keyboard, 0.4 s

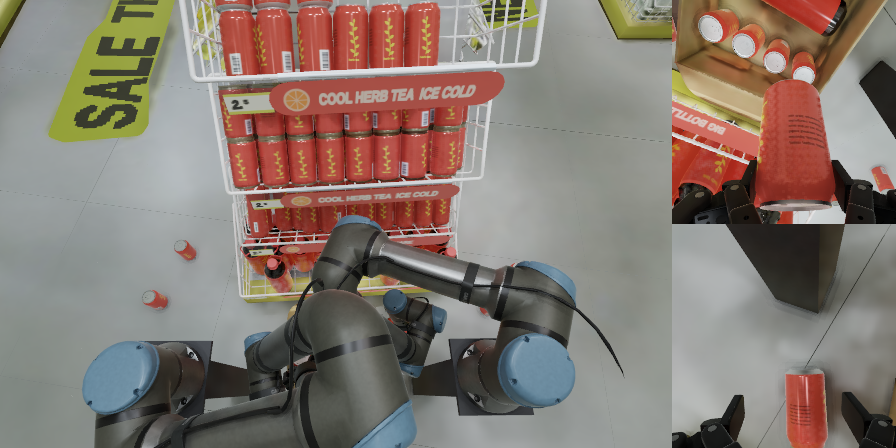R 282 1402 199, 31 93 -20, -89 21 -42, 87. L -94 1139 86, -19 89 42, -84 8 -54, 65. Camera 1564, 0 91 42, 100 0 0

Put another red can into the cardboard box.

L> d59 f91 s9 i9 e16 j5 x20
